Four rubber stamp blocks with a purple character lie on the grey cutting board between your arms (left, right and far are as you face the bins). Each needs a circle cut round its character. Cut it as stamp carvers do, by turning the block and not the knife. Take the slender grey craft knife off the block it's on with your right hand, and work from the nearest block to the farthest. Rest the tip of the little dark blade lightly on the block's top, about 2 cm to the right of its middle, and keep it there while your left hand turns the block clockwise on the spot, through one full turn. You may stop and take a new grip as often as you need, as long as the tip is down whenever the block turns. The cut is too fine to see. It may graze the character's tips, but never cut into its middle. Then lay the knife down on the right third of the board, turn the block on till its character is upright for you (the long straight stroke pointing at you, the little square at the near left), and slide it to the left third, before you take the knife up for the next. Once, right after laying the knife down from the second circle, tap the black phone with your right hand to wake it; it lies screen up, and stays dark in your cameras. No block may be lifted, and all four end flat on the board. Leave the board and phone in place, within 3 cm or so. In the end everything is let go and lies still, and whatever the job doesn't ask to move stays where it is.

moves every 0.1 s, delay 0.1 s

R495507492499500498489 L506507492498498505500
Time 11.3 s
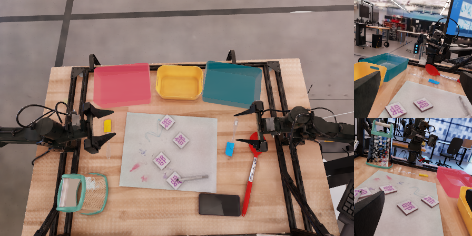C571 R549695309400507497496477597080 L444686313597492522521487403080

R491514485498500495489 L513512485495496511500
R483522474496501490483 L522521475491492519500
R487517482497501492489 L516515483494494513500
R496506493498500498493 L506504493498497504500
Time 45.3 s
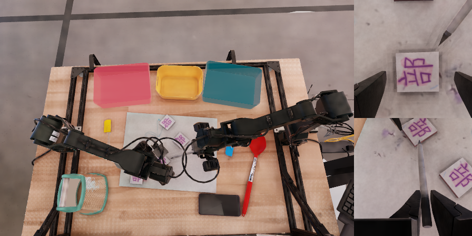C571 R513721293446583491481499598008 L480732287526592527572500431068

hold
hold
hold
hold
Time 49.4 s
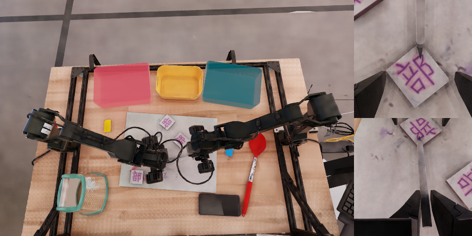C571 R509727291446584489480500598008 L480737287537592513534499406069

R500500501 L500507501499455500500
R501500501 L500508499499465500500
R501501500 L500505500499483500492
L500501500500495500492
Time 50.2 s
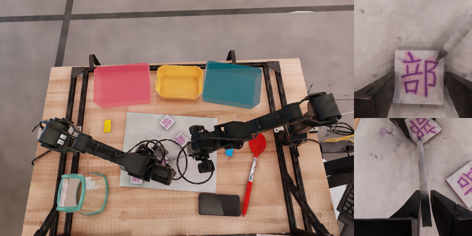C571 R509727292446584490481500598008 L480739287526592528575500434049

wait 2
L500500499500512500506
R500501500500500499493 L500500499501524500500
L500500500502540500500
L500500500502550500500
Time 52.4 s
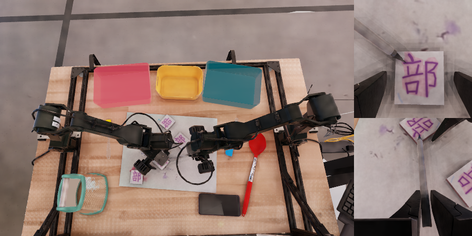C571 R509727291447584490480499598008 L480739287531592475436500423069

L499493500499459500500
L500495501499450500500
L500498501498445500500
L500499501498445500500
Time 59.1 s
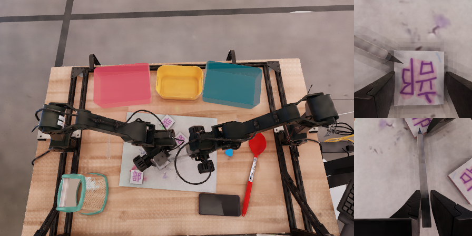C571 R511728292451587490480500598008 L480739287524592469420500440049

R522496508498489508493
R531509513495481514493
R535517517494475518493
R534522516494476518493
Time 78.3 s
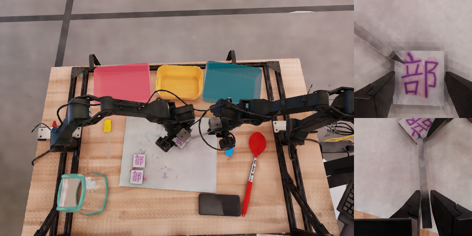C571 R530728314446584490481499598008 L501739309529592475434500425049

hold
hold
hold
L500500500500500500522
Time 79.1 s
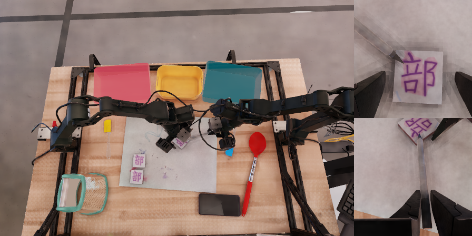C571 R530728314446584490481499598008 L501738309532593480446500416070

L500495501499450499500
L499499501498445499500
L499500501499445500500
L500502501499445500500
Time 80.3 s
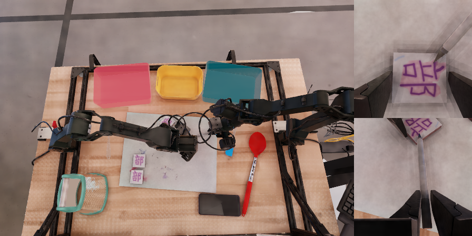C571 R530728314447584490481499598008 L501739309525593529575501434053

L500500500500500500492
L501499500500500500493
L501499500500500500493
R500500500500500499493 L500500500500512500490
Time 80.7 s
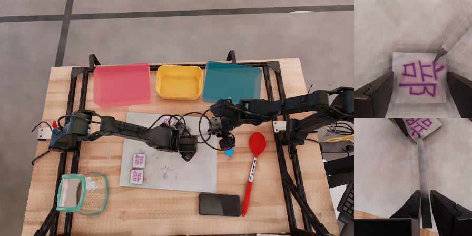C571 R530728314447584490481500598008 L501739309525593529575501434052

L500500500500524500490
L500500500501541500490
L501500499501550500490
R500501500 L501500499502555500490
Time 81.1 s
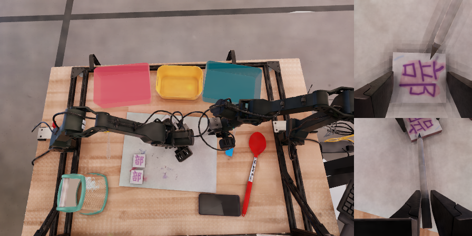C571 R530728313447584490481500598008 L501739309536592513534500406052

L500499499502555500490
R501501501 L499500499501555500490
R501501500500500499493 L499500499501555500490
L500499498501545500490
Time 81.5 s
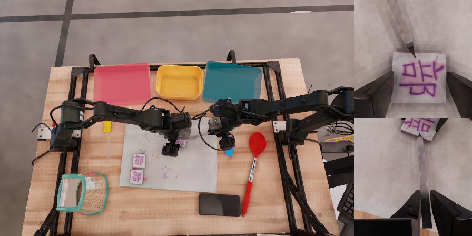C571 R530729313447584490481500598008 L501739309535592485460500408052

L500500499501535500490
L500500499500517500519
L500499500500505500519
L500496500500487501514
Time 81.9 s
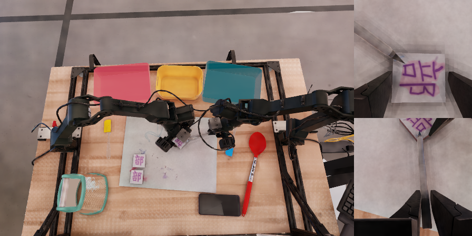C571 R530729314448585490481500598008 L501739309530592475434500425067

L500492500499476500500
L499493500499460500500
L499496501499450500500
L500498501499445500500
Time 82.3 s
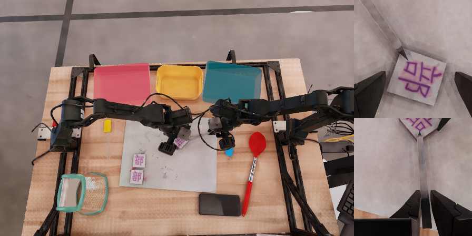C571 R531729314448585490481500598008 L501736308537592492478500403069

L500500501499445500500
L500503501499445500500
L500504501499445500500
R500501500 L499507501499455500500
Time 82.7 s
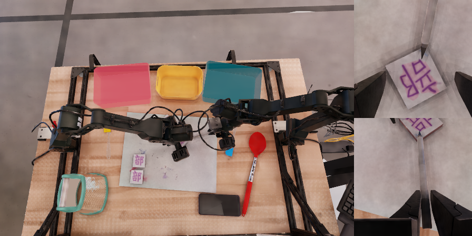C571 R530729314448585490481500598008 L501737309532593519552500414069

L499509501500465500500
L500505501500483500492
L500502500500495500492
L500501500500501500478
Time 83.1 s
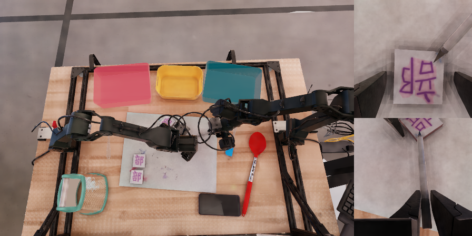C571 R530729314448585490481500598008 L501739309525593528575500434063

L500501500500500500482
L500500500500500500489
hold
hold
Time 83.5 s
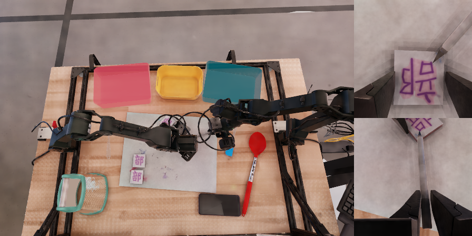C571 R530729314448585490481500598008 L501739309525593528575500434049

hold
R500500500500500499493 L500500500501510500506
L500500500501521500500
L499500500501536501500
R500501500 L500500500501545501500
L500500500501549500500
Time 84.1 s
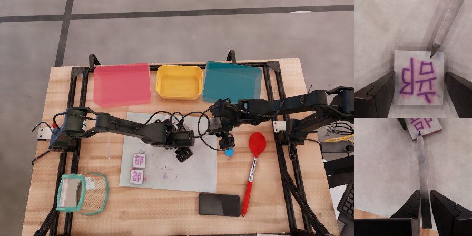C571 R530729314448585490481500598008 L501739309534593516539501408049

L501499499501549500500
R500501500500500499493 L500499498501549500500
L500500499501549500500
L500500499501549500500
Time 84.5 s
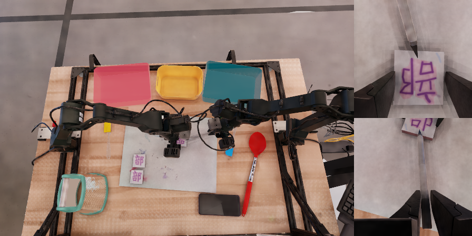C571 R530729313449585489480500598008 L501739309537593490473501404049

L500500499501549500500
R500500500 L500500499500540500500
L500499499500532500500
L500500500500516500500
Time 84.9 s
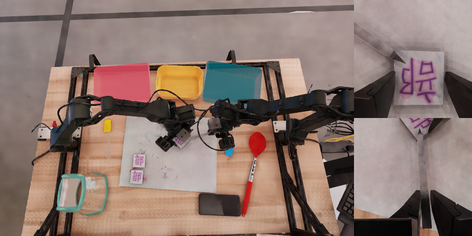C571 R530729313449585490480500598008 L501739309526592471425500433049

L500500500500505500500
hold
hold
hold
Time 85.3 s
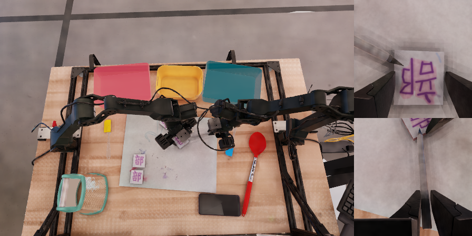C571 R530729313449585490481500598008 L501739309524592470422500437049

hold
R503497501
R505493501
R506493497499497503493
R504494493498493507493
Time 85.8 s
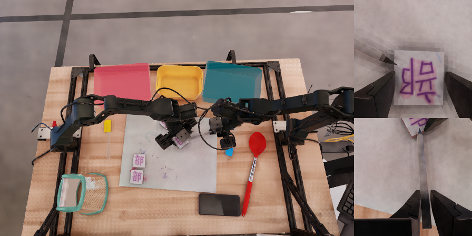C571 R532728314449585489480500598008 L501739309524592470422500437049

R499507484496486514493
R494517477495481520493
R493522478495483519493
R494521483496486515493
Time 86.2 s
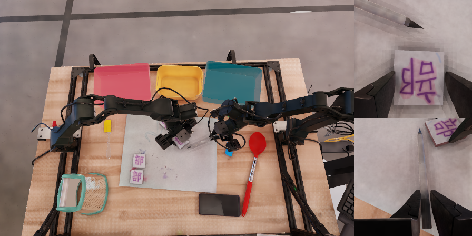C571 R531733306435570471459500591008 L501739309524592470422500437049

R496518491497492508493
R498515497499497503493
R498508500
R499505500
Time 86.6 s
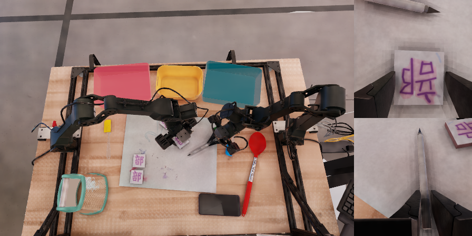C571 R530739304433565465453499588008 L501739309524592470422500437049

R500502500
hold
hold
hold
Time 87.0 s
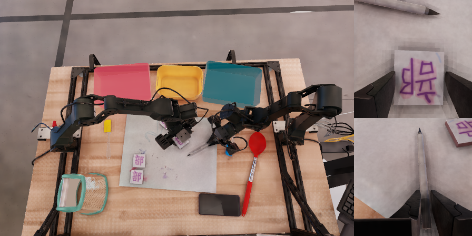C571 R530740304433565465453499588008 L501739309524592470422500437049

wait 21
R500500500500500500514
R500500499500500500510
R500501500500500500507
hold
hold
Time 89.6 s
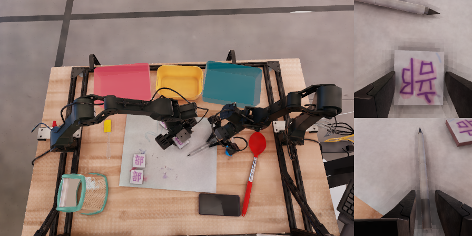C571 R530740304433565465453499588017 L501739309524592470422500437049

hold
R500498500500500500507
R500497500500500500507
R501490501498500504500 L500501500501510500500
R501484501496500509500 L500501499501520500500
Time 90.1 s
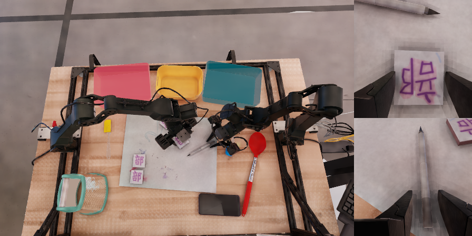C571 R531739304432564465454500589024 L501739309524592469420501440049

R503484500494500512500 L500499500501533500500
R503487500494500514500 L499500500500541501500
R501493500496500509500 L498500500500536500500
R500497500499500503500 L498500499500528500500
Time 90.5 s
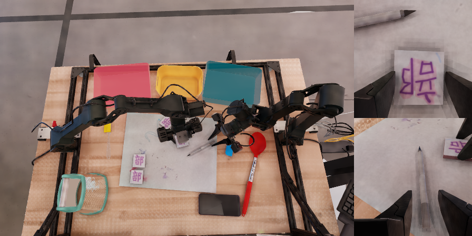C571 R531733304422549461454498589024 L500739309506592461401500486049

L499501500501514500514
L498500501500505500500
L488501501500500501496
L480501501500500500489
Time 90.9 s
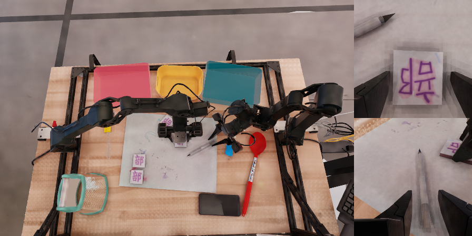C571 R532734304423550460454500589024 L499739309501592461400500498057

L468501502500500500492
L460502503
L455503503
L454502503
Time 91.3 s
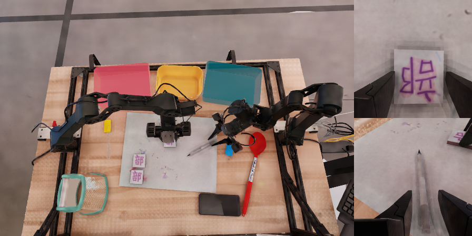C571 R531733304423550460454500589024 L484739309502592461400501498050

L453502503
L453502503
L458502503
L462502502
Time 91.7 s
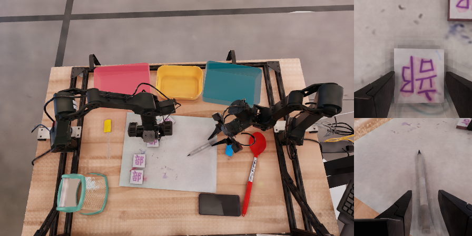C571 R531733304423550460454500589024 L466739310502592461400501498050

L473501502
L481501501
L492500500500500500515
L497501500500500500515
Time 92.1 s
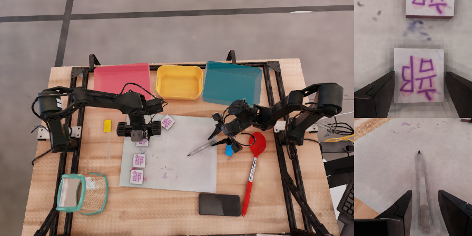C571 R531733304423550460454500589024 L458739310502592461400501498054

L500500500500500500510
hold
hold
hold
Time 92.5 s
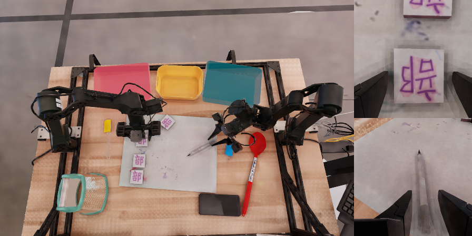C571 R531733304423550460454499589024 L458739310502592461400501498064

hold
L499494500
L499488500
L500483500
L500481500
L500488500
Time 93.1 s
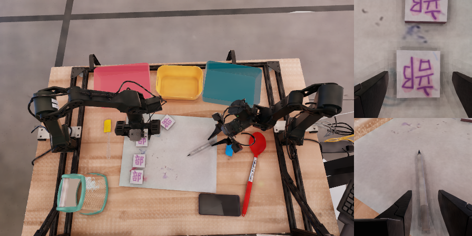C571 R531733304423550460454499589024 L459734310503592461400502498064

L500496500
L499500500
hold
hold
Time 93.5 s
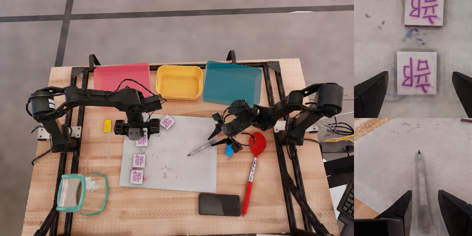C571 R531733304423550460454499589024 L458732310502592461400501498064

R498506500
R495511499
R495515498
R496517498
R498513499500499500482
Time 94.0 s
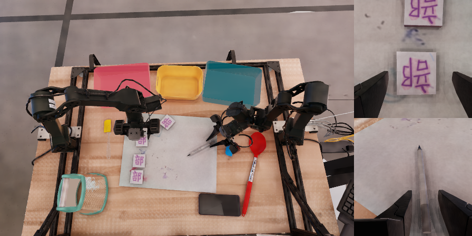C571 R530739304423550460454499589024 L458732310502592461400501498064

R499508500500499500482
R500504500499500499485
R501502500500500499492
R501503500500500499493
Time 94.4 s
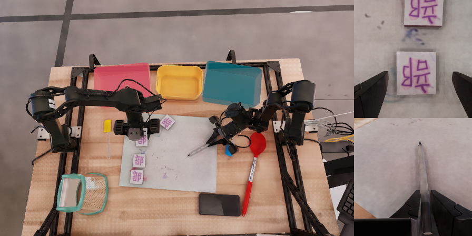C571 R529740303423549459452499588008 L458732310502592461400501498064

R501503500500501499493
R501502500
R502503500
R502502500
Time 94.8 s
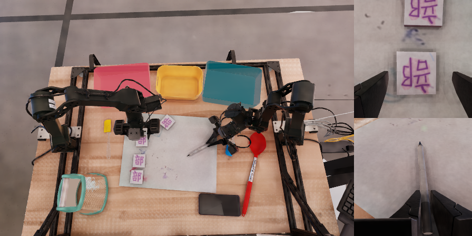C571 R529740303423548459453499588008 L458732310502592461400501498064

R502503500
R502503500
R502503500
R502503500
R502503500
R502502500
R502497500 L504500502500491501500
R502491501 L507500505500483501500
R499482509501504495493 L514500509500467501500
R495474517502508492493 L519499512500456501500
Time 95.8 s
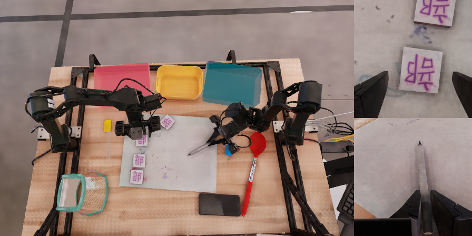C571 R529736305423550461455499589008 L461732312509592463403500477064

R491473531503516484493 L522499513500449502500
R487474542504521480493 L521500514500449502500
R486474546505523478493 L521500514499449502505
R486474546505523479493 L521500515499449502505
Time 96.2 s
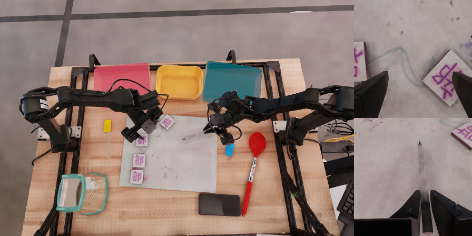C571 R524726320432571484479502598008 L469732318528593478443498418066

R490481535503517484493 L521500515500449502500
R494487524502512488493 L521500515500448502500
R497495511501506494493 L521499514500448502500
R498498503 L521499515500448502500
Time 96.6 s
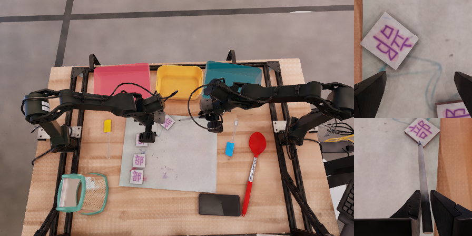C571 R520720330444583499498499600008 L478732324533595502511498401068

L520499515500450502500
L519500514500451501500
L514501511500462501500
L510500508500473501500
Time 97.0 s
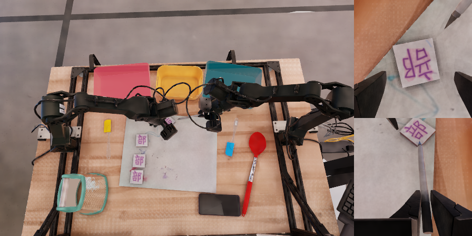C571 R520720330444583499498500600008 L485732329522595521570500429068

L505500504500488501500
L502501501500496501500
hold
hold
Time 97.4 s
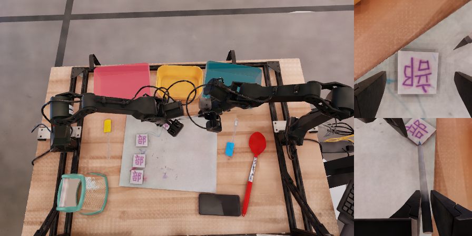C571 R520720330444583499498500600008 L487733330518596523577501436068

hold
hold
R498502501 L500505500
R495503500 L499511499
R491507500 L500516499500501499495
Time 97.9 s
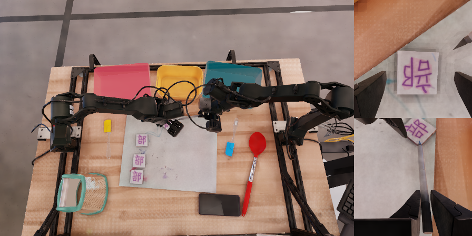C571 R520721330444583499498500600008 L486735330518596523577501436068

R488509500 L500518499500501499495
R488509500 L500512499
R489509500 L500506499
R493508500 L500502500500500501481
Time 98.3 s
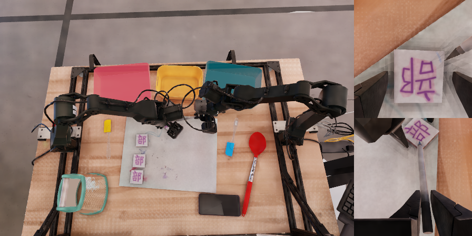C571 R515725330444583499498500600008 L486739330519595523576500436064

R497506500 L500501500500500501481
R500505500 L500500500500500500488
R500505500
R500504500
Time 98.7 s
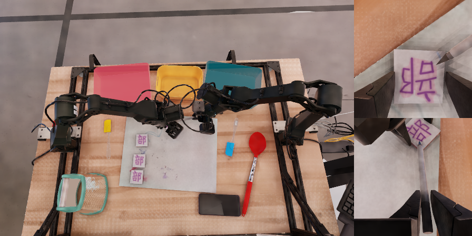C571 R514727330444583499498500600008 L486740330519595523576500436049

R501503500
R501503500 L500500500500500500506
hold
hold
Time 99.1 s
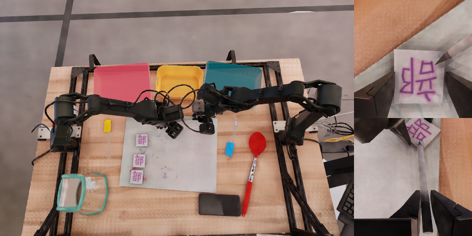C571 R514727330443582499498500600008 L486740330519595523576500436049

hold
L500500500500512500500
L500500500501525500500
L500500500501542501500
L500500498501553501500
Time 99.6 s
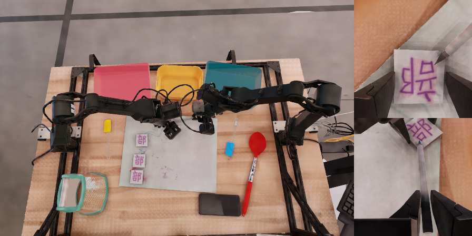C571 R514727329443582498497500600008 L486739330525595517554501416049

L500499499501558500500
L500500499501557500500
R500500500 L500499499501557500500
R500500500500500499493 L501499499501557500500
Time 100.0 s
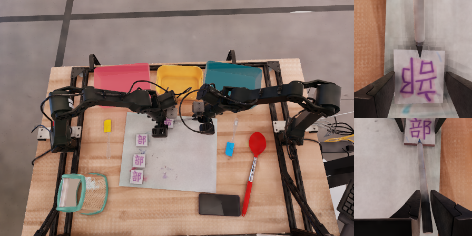C571 R515728330444583499497500600008 L486739330530595493476501403049

L500499500501547500500
L500499500501536500500
L500499499501518500522
L500500500500506500522
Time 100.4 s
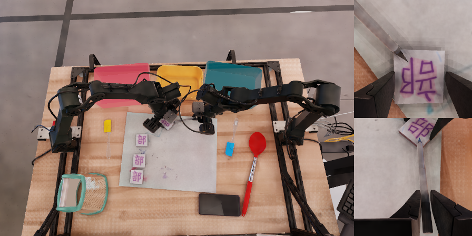C571 R515728330444583499497500600008 L486739330523595480430501429055

L501496500499488500515
L500492501500476500500
L500492500499460500500
L499495500499450499500
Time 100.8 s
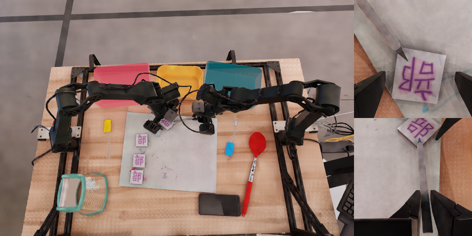C571 R515728330445583499498500600008 L486737330527595487455501411070

L500497500499445499500
L500499501499445499500
L500502501499445499500
L500504501499445499500
